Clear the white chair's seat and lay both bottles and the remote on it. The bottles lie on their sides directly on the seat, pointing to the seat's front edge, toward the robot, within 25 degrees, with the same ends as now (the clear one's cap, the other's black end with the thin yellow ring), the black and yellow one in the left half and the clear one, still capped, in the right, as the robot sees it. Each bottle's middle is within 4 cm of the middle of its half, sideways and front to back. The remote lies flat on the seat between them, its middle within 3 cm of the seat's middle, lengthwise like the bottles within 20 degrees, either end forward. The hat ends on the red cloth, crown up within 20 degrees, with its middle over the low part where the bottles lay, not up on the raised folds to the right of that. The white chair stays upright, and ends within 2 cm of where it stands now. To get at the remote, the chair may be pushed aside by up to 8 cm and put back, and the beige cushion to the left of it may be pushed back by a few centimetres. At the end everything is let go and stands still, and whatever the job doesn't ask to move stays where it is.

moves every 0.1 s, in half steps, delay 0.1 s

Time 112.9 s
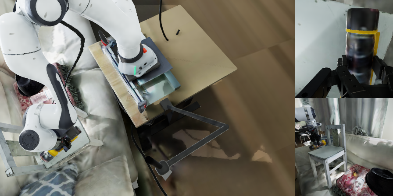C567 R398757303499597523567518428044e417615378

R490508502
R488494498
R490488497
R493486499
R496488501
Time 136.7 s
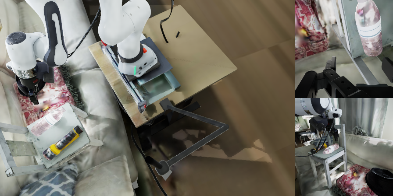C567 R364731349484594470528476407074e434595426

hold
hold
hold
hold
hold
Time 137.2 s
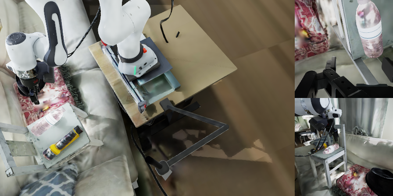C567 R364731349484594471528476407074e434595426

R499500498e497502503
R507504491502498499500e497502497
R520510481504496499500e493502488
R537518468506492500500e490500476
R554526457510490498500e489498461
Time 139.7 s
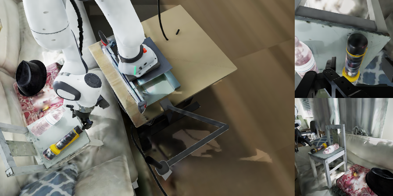C567 R414745320460589478566512426074e445589383

R527508515e512498493
R523510519
R522512522505498496500
R522514522505498496500
R523514521505498496500
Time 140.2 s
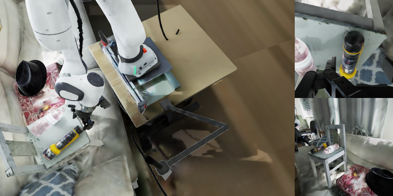C567 R415745319459588476568512427074e447589382

R522512517505498496500
R514508509
R508502503
hold
hold
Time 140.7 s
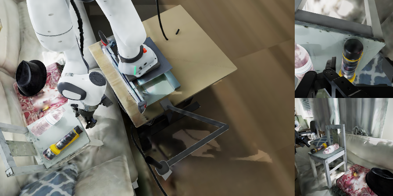C567 R418746322460589478568512428074e448589381

hold
R493516494501500497493
R485534489501500497493
R476552484503500497488
R469568476502500495493
R471574475503498497494
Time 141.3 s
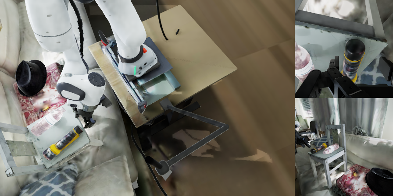C567 R416748322460589478567512427063e446590381

R473574474
R478572477
R480566478
R481560480
R481558480
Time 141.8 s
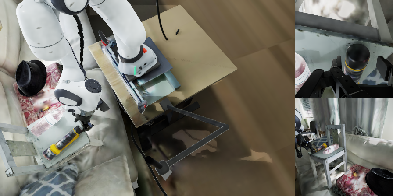C567 R413756320462590479567512427059e437597377

R484546483
R488536485
R491528488
R494522490
R494520491500498500460
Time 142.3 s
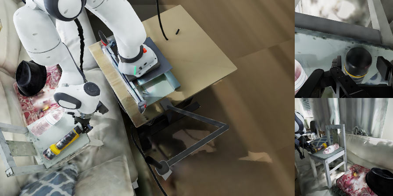C567 R411760318462590479568512427059e433600375

R495518493500498500460
R498514494500498500460
R499510496500500500460
R499508498502500499460
R500504500502500499460
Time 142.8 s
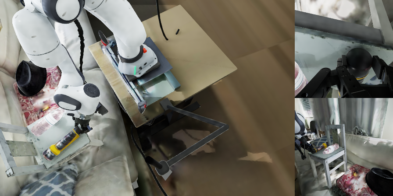C567 R410762317462590479568512428045e432602375

R500504500502500499460
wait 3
R503502501
R503502501
R503502501
R503502503
R503502503
R503502503
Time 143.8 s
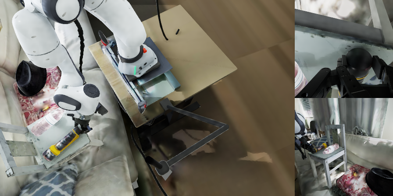C567 R410762317462590479569513429045e432602375

R503502503
R503502503
R503502503
R503502503
R503502503
R503502503
R503502503
R505486502
R508472503
R512458504
R512446504498500501490
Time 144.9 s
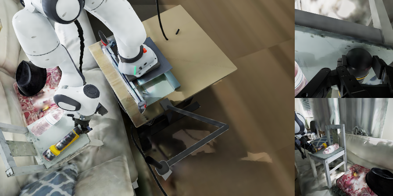C567 R410762317462590480568513428045e432602374

R513448506
R509450507
R505454507
R504456505
R503458503
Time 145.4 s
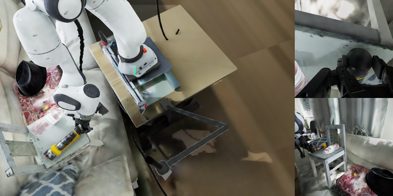C567 R412760317463591480569513429045e433600375

R501460502
R496464500
R490472496
R491480493
R493492494
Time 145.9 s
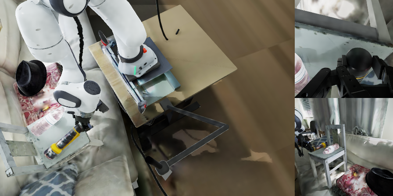C567 R412756318462590479569513429045e437597377

R498500494
R499506496
R499508498
R499508498
R499508498
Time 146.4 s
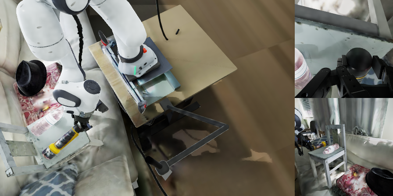C567 R412754318461590479569513428045e438596377

R499508498
R499508498
R499508498
R499506498
R497504497
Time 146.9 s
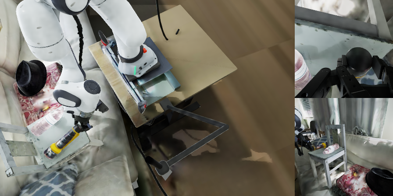C567 R412755318461590479568513428045e438596377

R497504497
R497504497
R497504499
hold
hold
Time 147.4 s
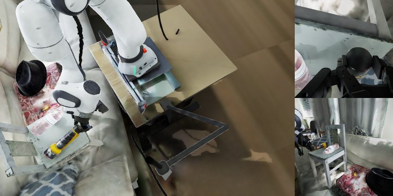C567 R412755317461590479568512428044e438596377

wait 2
R498502505507494506490
R495500509511490513490
R491500516522482523490
R491498521530478531490
R493494524534476536490
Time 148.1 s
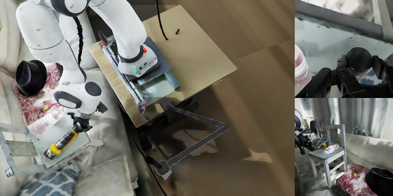C567 R410756318457588481571520433044e438597376

R492492529537474539490
R491488532539474538490
R492484533539474538490
R492480533539476538490
R492478533542476539490
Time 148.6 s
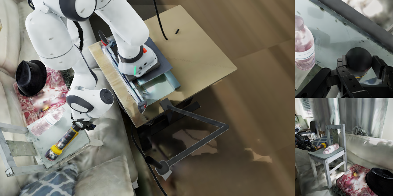C567 R409756320441580490574548452044e442597370

R494474533542476539490
R495472532542476539490
R497468529543478539490
R498466529543478539490
R502462527543478537490
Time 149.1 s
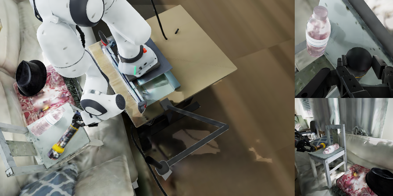C567 R409753323426567496566572478045e447598364

R504460526543478537490
R506458526545478536490
R510456524545476536490
R511454522544476534490
R514452520543478532490
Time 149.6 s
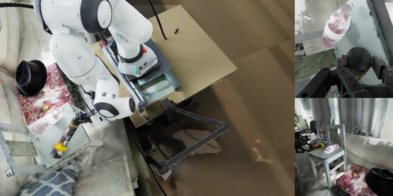C567 R410749325414551498550586507045e451600358

R514456518539482528490
R514460518534486525490
R517460515528488521490
R519460514524488518490
R523460510519488516490
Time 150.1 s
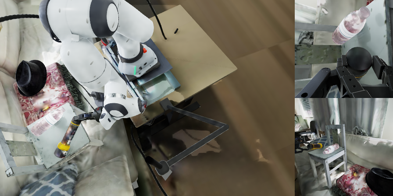C567 R412744326408539496536589529045e456602354

R525458509519488516490
R540452503519484516490
R552446501519482516490
R556446499516482513490
R551446499513482512490
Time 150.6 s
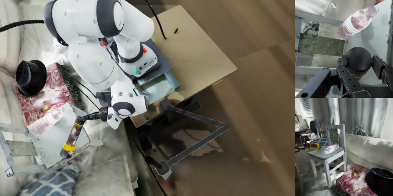C567 R419741324407535490528587541045e459602353

R530450505509488512490
R510452509504494511490
R496454512503500512490
R492458512502502510490
R492458512502502510490
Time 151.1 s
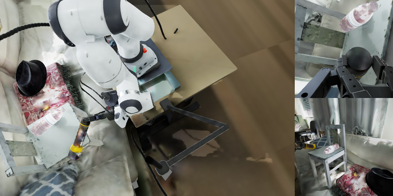C567 R425740323407534485524585546045e463600353

R493460509502500510490
R495464509501500508490
R498472505
R499484503
R500494500
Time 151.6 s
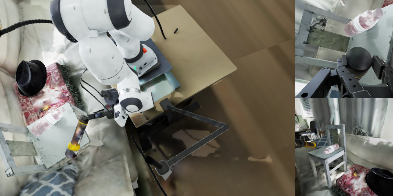C567 R424735324406531486521586547045e465598355

hold
R500508500
R500508500
R500508500
R500508500
R500508500
R500508500
R500508500
R500508500
R499508498
R499506498
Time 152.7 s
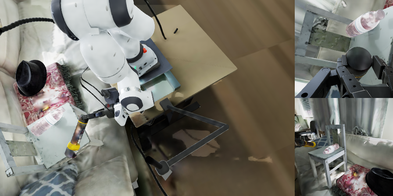C567 R424734325406530486520586547045e465597356

R499504496
R499502496
hold
hold
hold
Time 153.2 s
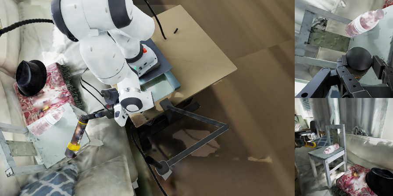C567 R424735324406530486521586547045e466598355

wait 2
R521500494501494497490
R544500487502488495490
R582504485509480490490
R614508485516476485490
R623516507524478484490
R618522526529482482490
R588520538528488484490
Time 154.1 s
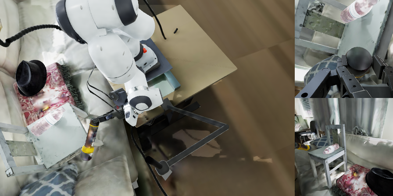C567 R439738322410538480521580556045e469598355

R562520542525494488490
R539518543524498490490
R530518544522500491490
R526520544522504489490
R521522543522506489490
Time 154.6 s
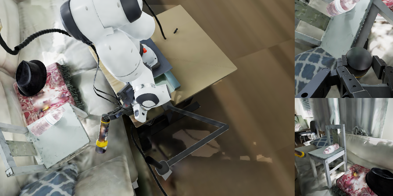C567 R449743329413547484525569568045e471597355

R516524541520508490490
R511524539520508490490
R504526537519510488490
R499528535521514487490
R491528532521516487490
